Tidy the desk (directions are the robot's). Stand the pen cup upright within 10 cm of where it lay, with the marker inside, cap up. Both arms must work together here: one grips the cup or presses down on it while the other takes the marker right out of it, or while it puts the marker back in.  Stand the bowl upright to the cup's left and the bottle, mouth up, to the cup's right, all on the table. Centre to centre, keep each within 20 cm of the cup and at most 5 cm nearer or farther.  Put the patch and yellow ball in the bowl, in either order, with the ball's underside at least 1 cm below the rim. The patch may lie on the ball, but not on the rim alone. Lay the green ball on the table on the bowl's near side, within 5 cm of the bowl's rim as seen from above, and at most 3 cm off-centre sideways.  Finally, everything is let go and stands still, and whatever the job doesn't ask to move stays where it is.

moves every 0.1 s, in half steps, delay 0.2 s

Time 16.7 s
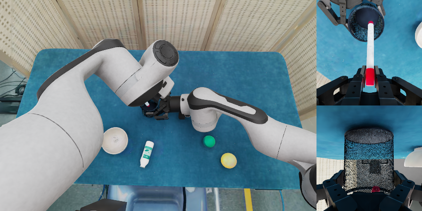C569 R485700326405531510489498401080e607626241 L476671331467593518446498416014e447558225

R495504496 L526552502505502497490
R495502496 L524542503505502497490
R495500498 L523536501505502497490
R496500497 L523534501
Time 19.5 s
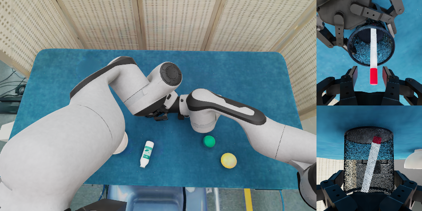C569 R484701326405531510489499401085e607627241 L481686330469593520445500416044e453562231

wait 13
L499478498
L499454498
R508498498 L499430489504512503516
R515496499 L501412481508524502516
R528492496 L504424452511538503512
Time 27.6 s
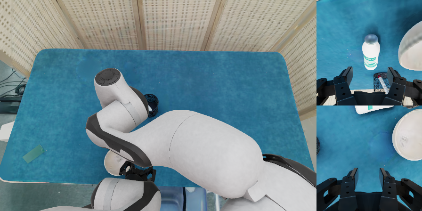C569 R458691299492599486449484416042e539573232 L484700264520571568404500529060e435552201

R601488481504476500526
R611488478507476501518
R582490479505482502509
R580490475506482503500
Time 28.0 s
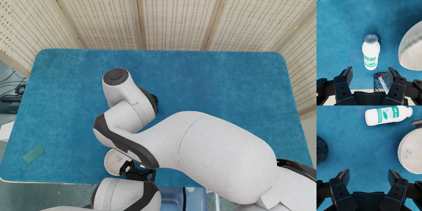C569 R470690299495599486458485410076e542571229 L484700264520571568404500529060e435552201

R579492473506482503500
R589492472506480503500
R575494475505486504500
R581494477507484505500
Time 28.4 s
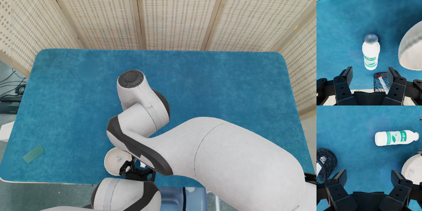C569 R481690297497599488467487407076e546566224 L484700264520571568404500529060e435552201

R582494476507484505500
R592494473507480505500
R576494477506486503500
R579494478506484503500
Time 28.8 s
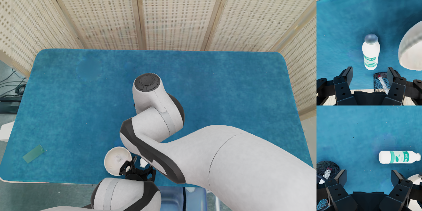C569 R494690295498599489475489404076e549563219 L484700264520571568404500529060e435552201

R581494477507484505500
R590496476507482505500
R575496480507486505500
R581496481508484502500
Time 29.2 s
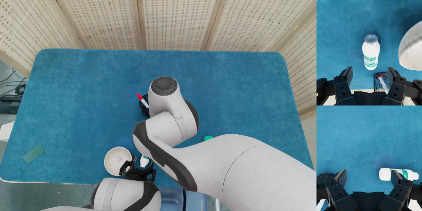C569 R505690293498599490483489402076e551560214 L484700264520571568404500529060e435552201

R583496480508482502500
R593496479508482502500
R577496483508486502500
R580498484509486504500 L498496501493492499478
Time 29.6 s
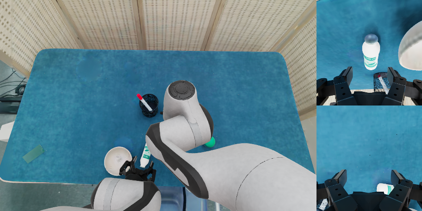C569 R517690291499600491492491401076e552557209 L484700264520571568404500529060e435552201

R582498483511484503500 L496490502485484501478
R592500482511480503500 L494486501479478502482
R577500483510484501500 L498482505482482501492
R580500484508484502500 L499480510479480500500
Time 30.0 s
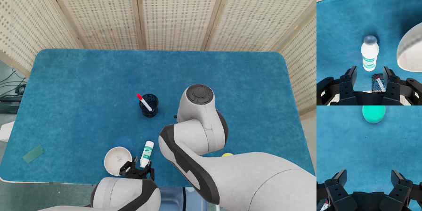C569 R529691290500600493500493400076e552556204 L482700264516574565403500524038e434552200

R582502483508482502500 L496482509478478501500e495500482
R591504483511480503500 L493484508473476501500e499500482
R574502485510486501500 L498486508479482500500
R576510484510482501500 L498488508479482500500
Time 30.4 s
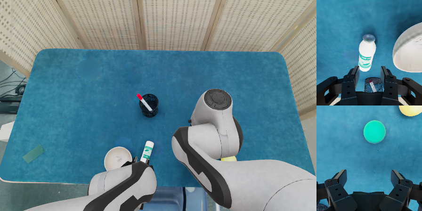C569 R541692288500600494509494401076e553555201 L481698265508581559401501513038e432552198

R578516485510478501500 L497488506477480499500
R581520486510476501500 L496488505475478500500
R564516488510482501500 L497490504482484501500
R539508492507490501500 L490490503479480500500
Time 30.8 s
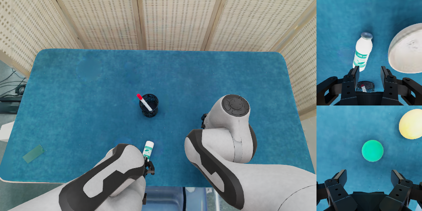C569 R552694286500600497519497402076e555555200 L479696266502587550400501502038e431552196

R516502496507494501500 L485490501473474501500
R504498498505496502500 L479488502464468501500
R504498498505496502500 L473486508462464502500
L469486506459462504500
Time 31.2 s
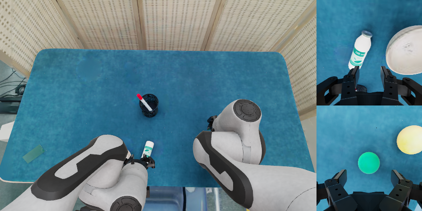C569 R556695286500600498523498403076e556555200 L478695268496592539401500489038e429552194

R504498498 L473488501459464504500
R503498496 L487490500471476505500
R504496498 L491490505475478504500
R504498498 L492492507475478504500
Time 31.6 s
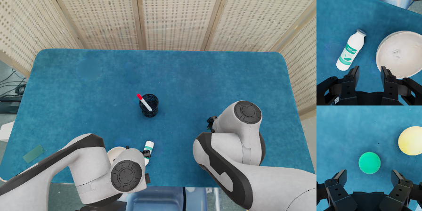C569 R556695286500600499524500403076e555554200 L473693269490598519404496471038e424552194

L490494507473476505500
L495496507480484504500
L495498507476480506500
L495500507470476507500
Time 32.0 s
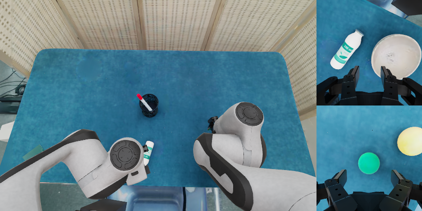C569 R557695285500600500524500403076e555554199 L470691270489599508408493462038e423552196

L497502506472478506500
L501504511479484507500
L505506509488492507500
L508508502489496506500
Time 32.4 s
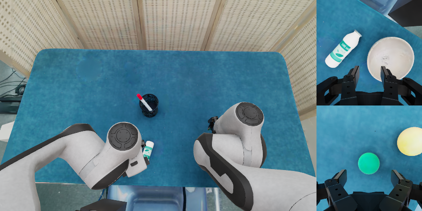C569 R557695285500600500524500403076e555554199 L469690270488599497412488454038e423552198

L509508500491498505500
L509506500493498504500
L506504503496500505500
L505504504
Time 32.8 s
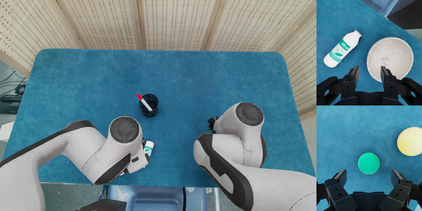C569 R557695285500600500524500403076e555554199 L469691270487599494413486453038e425552200

hold
hold
hold
hold
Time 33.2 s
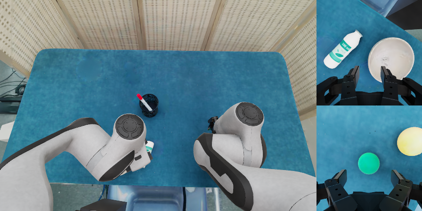C569 R557695285500600500524500403076e555554199 L470691271485599493413483453038e427552202

L499496498
L499496498
L499496498
L499496498
L499496498
L499496498
L499496498
L499498498
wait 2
L498500496
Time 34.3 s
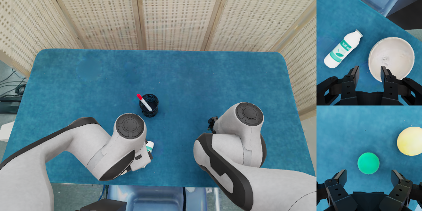C569 R557695285499600500524500403076e555554199 L470691271485599493413484453038e427552202

L498502496
L498502496
hold
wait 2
L496520502
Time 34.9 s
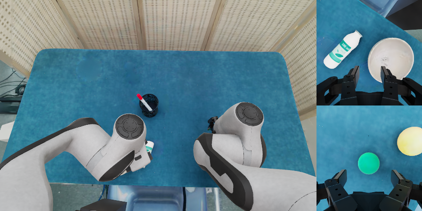C569 R557695285499600500524500403076e555554199 L470691270485599492413483453038e427552202

L496540500
L493562499
L490580503
L489582506
L489578508
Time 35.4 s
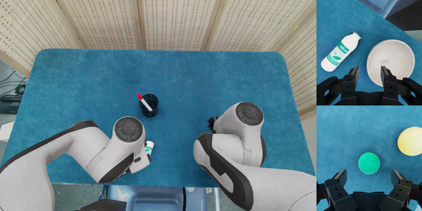C569 R557695285499600500524500403076e555554199 L469696269486599493413484453038e429552204

L492562511
L496548514
L499534514
L500524513
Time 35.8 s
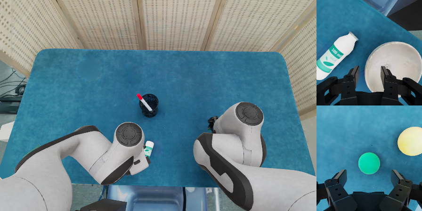C569 R557695285499600500524500403076e555554199 L467704268485599492413483453038e434553209

L501518515
L501516515
L501514515
L501514515
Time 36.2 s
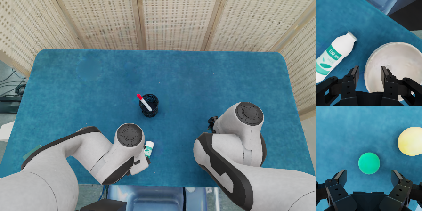C569 R557695285499600500524500403076e555554199 L467705268485599492413483453038e436553211

L500514513500500500462
L501510511500500500462
L502506508500500500466
L503502505500500500476
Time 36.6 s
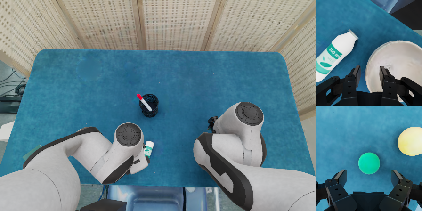C569 R557695285499600500524500403076e555554199 L467707269486599492413484453024e438554212

L503498501500500500485
L504498498500500500493
L503498496500500500493
L503498496500500500493
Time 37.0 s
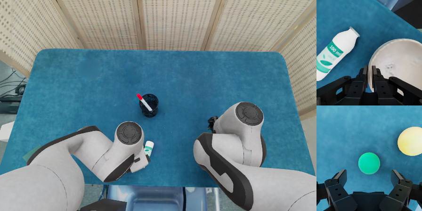C569 R557695285499600500524500403076e555554199 L467707270486599493413484453007e439554213

L503498496
L503498496
L503498496
L501498497
L501486497
L499474498
L499446498
L499418498
L499424498
L496440497
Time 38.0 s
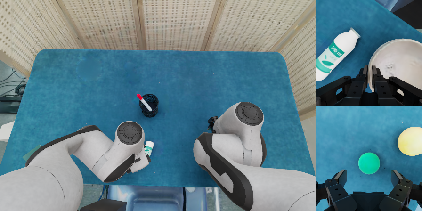C569 R557695285499600500524500403076e555554199 L468704270485599492413483453007e437553211

L493462495
L489480492
L486488492
L486492492
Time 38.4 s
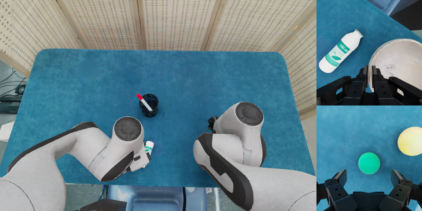C569 R557695285499600500524500403076e555554199 L469698271487599492413485453007e431552207

L488490495
L492490498
L495492498
L496496500
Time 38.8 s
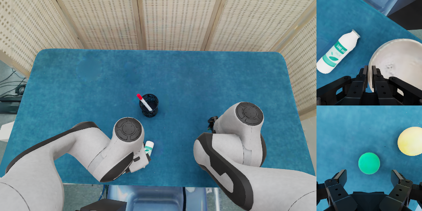C569 R557695285499600500524500403076e555554199 L468697270485599492413484453007e430552206

hold
hold
hold
hold
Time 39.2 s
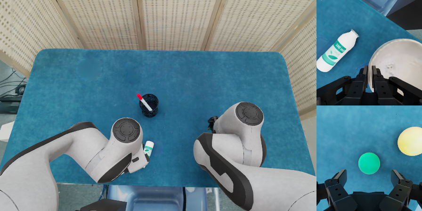C569 R557695285499600500524500403076e555554199 L467697270486599493413484453007e429552204

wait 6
L498486517500512500493
L496470534500524500493
L490464562500534500493
L487460585500540500493
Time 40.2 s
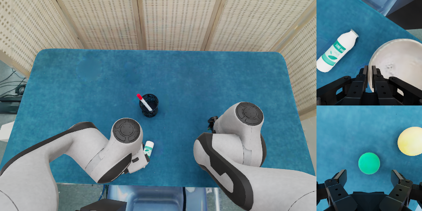C569 R557695285499600500524500403076e555554199 L467696270485599493412484456007e429552204

L485466586497538499493
L482478592498538501493
L480490597496540502493
L481500595497540504493
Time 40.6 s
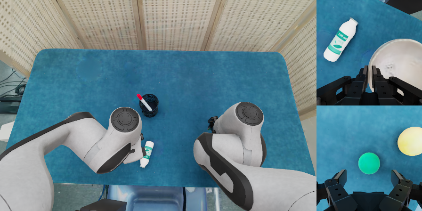C569 R557695285499600500524500403076e555554199 L466690281486599497405486472007e429552206

L480510602497540504493
L480516606497540504493
L484518604498538501493
L487528607498540501493
